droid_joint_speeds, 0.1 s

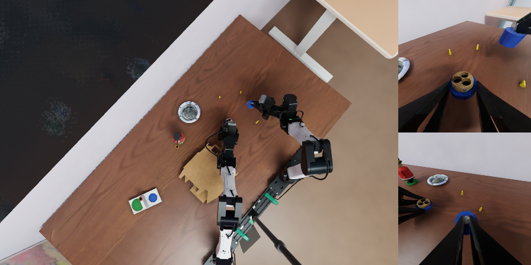R joints -42 99 40 18 -50 -34, 367 -412 116, 88 23 -41, 26 -96 3, 11. L joints -52 141 93 23 3 0, 398 -264 60, 52 -74 -43, -82 -58 2, 42. Camera 358 -5 1345, 10 -9 -99, -75 -66 -1

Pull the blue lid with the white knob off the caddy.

[-0.14, 0.27, 0.04, 0.25, 0.20, 0.15, 1.00, -0.09, 0.33, 0.31, -0.02, -0.25, -0.05, 0.67]
